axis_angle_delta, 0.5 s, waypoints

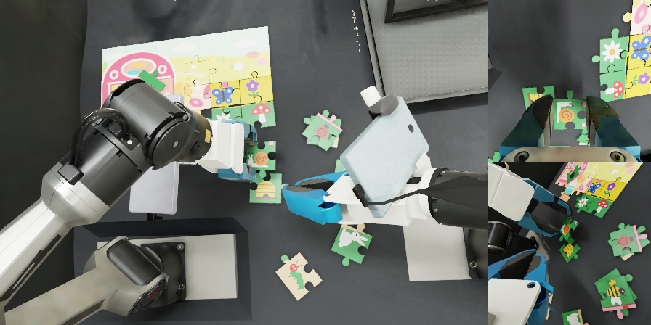R 88 13 109, 26 78 -56, 56 -60 -58, 0. L 163 85 58, 11 -12 -99, 98 -14 13, 39. Camera 1 0 703, 23 14 -96, -9 -98 -16

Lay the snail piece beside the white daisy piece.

right position: 1.2 3.4 0.0; rotation: -0.83 -0.20 0.52 6.9
left position: 6.1 6.9 0.5; rotation: 0.36 -0.78 0.52 7.3; gripper: 3.5
